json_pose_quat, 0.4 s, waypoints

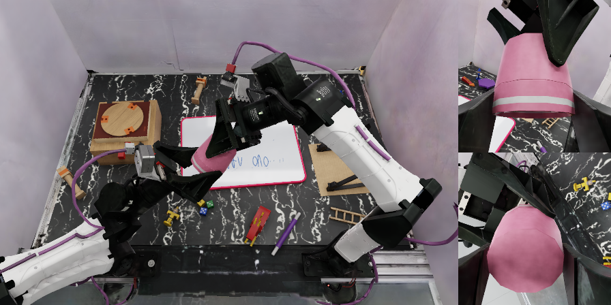R 176 30 363, -3 84 -55, 53 -45 -72, 73. L 158 52 339, 46 -78 42, -89 -37 27, 76. Camera -168 12 930, 51 -1 -86, 0 -100 1
{"right": {"position": [0.176, 0.030, 0.363], "rotation": [0.461, -0.843, -0.249, -0.121], "gripper": 0.073}, "left": {"position": [0.158, 0.052, 0.339], "rotation": [0.525, 0.502, -0.194, 0.659], "gripper": 0.076}}

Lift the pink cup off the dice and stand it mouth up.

{"right": {"gripper": 0.038}, "left": {"rotation": [0.526, 0.503, -0.196, 0.658], "gripper": 0.036}}
